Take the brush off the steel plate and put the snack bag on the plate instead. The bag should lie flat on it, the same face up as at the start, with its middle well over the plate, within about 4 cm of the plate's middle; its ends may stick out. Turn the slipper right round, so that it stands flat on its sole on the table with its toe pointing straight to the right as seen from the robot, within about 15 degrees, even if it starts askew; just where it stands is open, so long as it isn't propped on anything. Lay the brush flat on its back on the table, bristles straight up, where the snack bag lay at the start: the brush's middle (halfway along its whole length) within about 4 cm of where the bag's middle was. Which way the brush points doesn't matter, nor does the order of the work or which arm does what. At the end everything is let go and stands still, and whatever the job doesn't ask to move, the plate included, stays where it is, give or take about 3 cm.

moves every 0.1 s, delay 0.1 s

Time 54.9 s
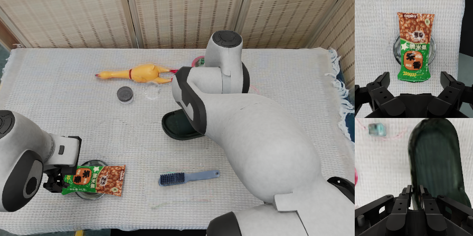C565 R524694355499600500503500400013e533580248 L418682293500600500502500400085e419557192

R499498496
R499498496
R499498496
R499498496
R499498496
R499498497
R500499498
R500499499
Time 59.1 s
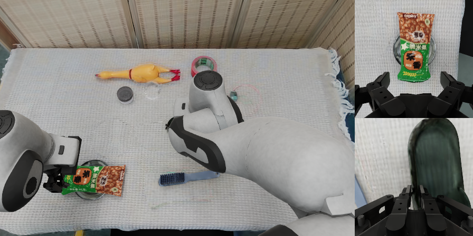C565 R517708334503600498508502600013e545575245 L418682293500600500502500400085e419557192

R498512513502499503490
R498512513502499503533
R498512513502500503533
R498512512502500503533
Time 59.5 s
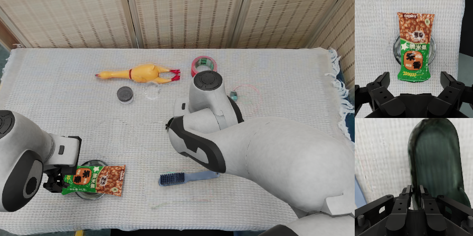C565 R517708334503600498508501600019e545575245 L418682293500600500502500400085e419557192

R498512512502500503521
R498512512501500503508
R498512512501500503500
R498512512501500503500
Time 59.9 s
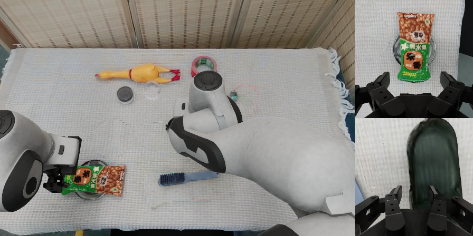C565 R517708334503600499508501600045e545575245 L418682293500600500502500400085e419557192

R498511512501500503500
R498511512501500503500
R498511512501500503500
R498511512501500503500
R498511512501500503500
R498508512501500503500
R498504510
R498490508
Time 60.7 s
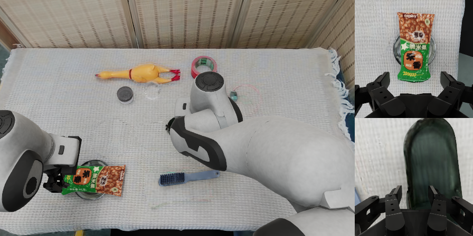C565 R517710335501600499509501600045e546576247 L418682293500600500502500400085e419557192

R497478505
R497460503
R498446499
R500438496
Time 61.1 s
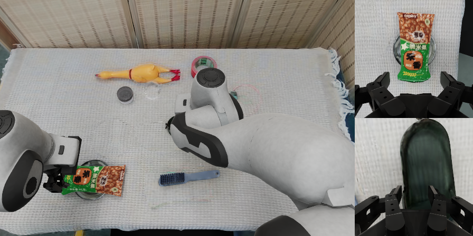C565 R516707338500600500508500600045e546576246 L418682293500600500502500400085e419557192

R500435493
R499447490
R497459489
R497475489498500502500
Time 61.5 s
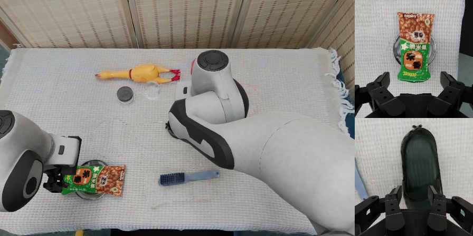C565 R517691340502600502508498600045e547571240 L418682293500600500502500400085e419557192

R496486489497500503500
R496492489497500503500
R496494489497500503500
R496493490497500503500
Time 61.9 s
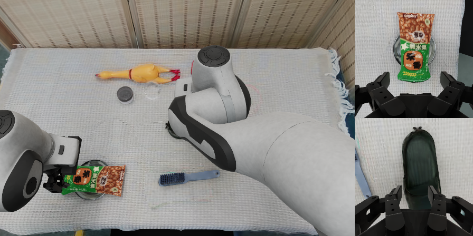C565 R518688339502600502507498600045e547569238 L418682293500600500502500400085e419557192

R496493490497501503500
R495493490497501503500
R495493490497501503500
R495493490498501502500
R495493490498501502500
R496493491
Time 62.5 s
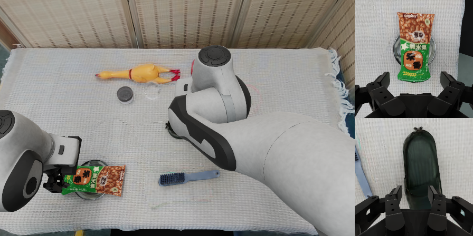C565 R517688339502600501508499600045e547569238 L418682293500600500502500400085e419557192

R497493492
R498493492
R499493493
R499494493
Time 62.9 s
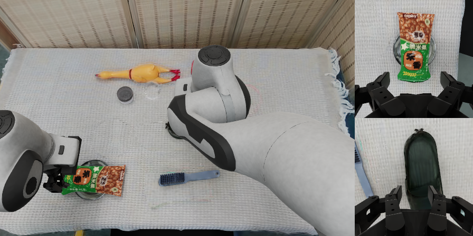C565 R517688338501600501508499600045e547569238 L418682293500600500502500400085e419557192

R499495493
R499496494
R499497494
R499498495
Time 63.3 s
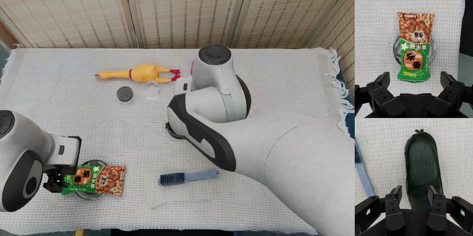C565 R517687338501600500508500600045e547569237 L418682293500600500502500400085e419557192

R500498495
R500498495
R500498495
R500498495
R500498495
R500498495
R500499496
R500499497
hold
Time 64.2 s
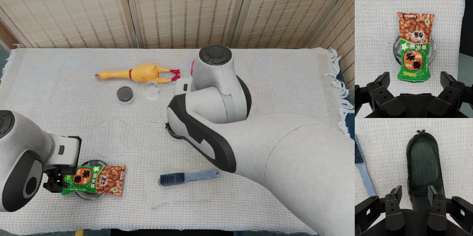C565 R516687337500600500508500600045e547569236 L418682293500600500502500400085e419557192

hold
hold
hold
hold
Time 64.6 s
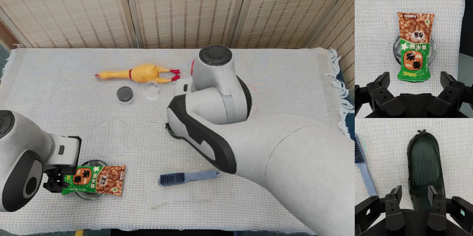C565 R517686337500600500508500600045e547568236 L418682293500600500502500400085e419557192

hold
hold
hold
hold
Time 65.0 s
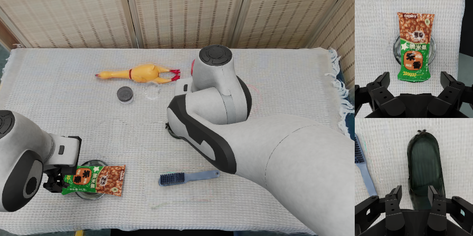C565 R517686337500600500508500600045e547568236 L418682293500600500502500400085e419557192

hold
hold
hold
hold
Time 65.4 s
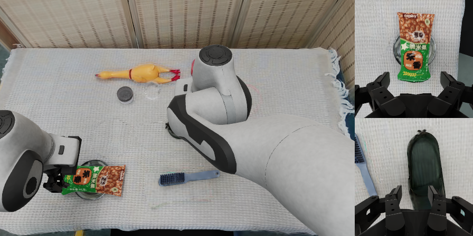C565 R517686337500600500508500600045e547568236 L418682293500600500502500400085e419557192

hold
hold
hold
hold
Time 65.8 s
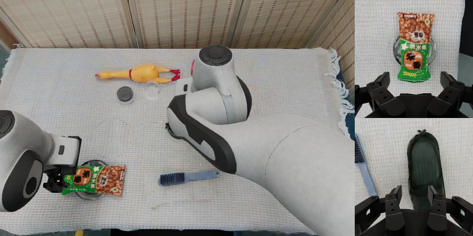C565 R517686337500600500508500600045e547568236 L418682293500600500502500400085e419557192

done
